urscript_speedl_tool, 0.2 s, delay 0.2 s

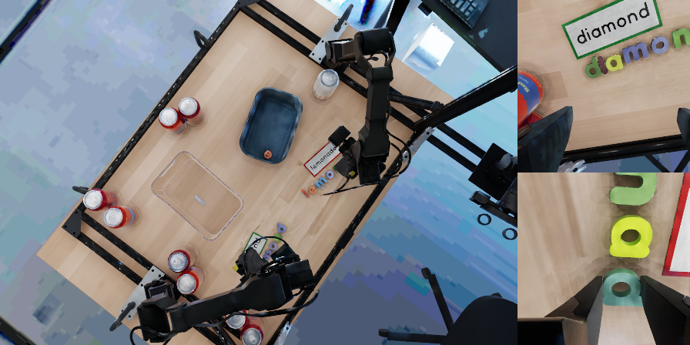R 306 1197 184, 3 100 4, -72 0 70, 22. L 25 1045 -161, -1 100 -1, 75 1 66, 65. Camera 1218, 1 99 11, 100 -1 0

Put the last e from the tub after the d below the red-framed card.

speedl(in_tool([-0.002, 0.004, 0.004, -0.03, -0.02, -0.01]), a=5) # right
rq_move(135) # right
speedl(in_tool([0.000, 0.000, 0.000, 0.00, 0.00, 0.00]), a=5) # left
rq_move(44) # left
